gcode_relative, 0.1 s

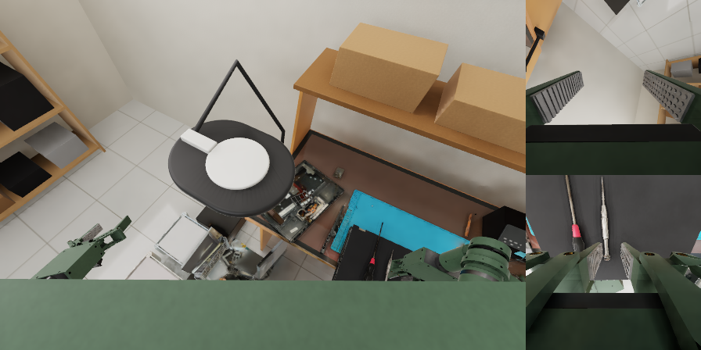R 251 -427 96, 3 -1 -100, -49 -87 -1, 30. L 374 434 230, 84 -1 -54, -15 96 -25, 85. Base. Camera 117 0 866, 56 0 -83, 0 -100 1

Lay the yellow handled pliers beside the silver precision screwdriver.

T1 G91 G1 X-0.4 Y-7.2 Z4.1 A-0.3 B-0.1 C-10.7 S60.1
